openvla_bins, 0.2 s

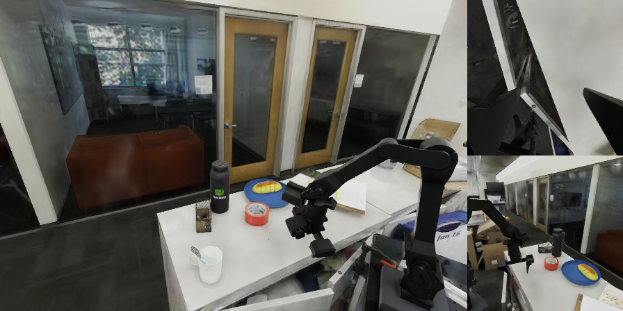R 249 292 755, 1 85 53, -15 -52 84, 85. Camera 622, 3 -92 -39

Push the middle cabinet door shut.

153 158 113 115 173 147 254
